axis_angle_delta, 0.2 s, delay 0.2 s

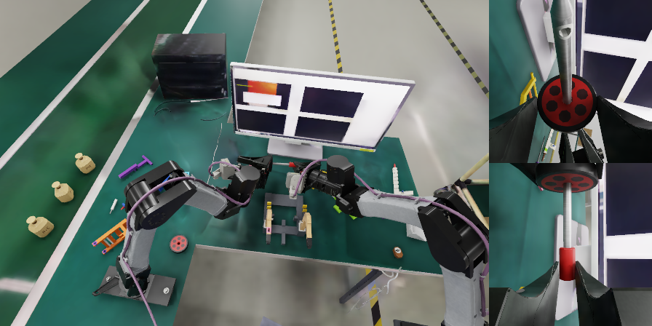R 441 6 117, 49 82 -31, 51 2 86, 16. L 429 105 120, 96 -12 -24, 24 -3 97, 59. Camera -141 80 869, 60 11 -79, 18 -98 0

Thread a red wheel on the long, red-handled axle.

right gripper: 0.0
left position: 0.2 -1.2 -0.1; rotation: -0.08 0.62 0.78 0.5; gripper: 1.8
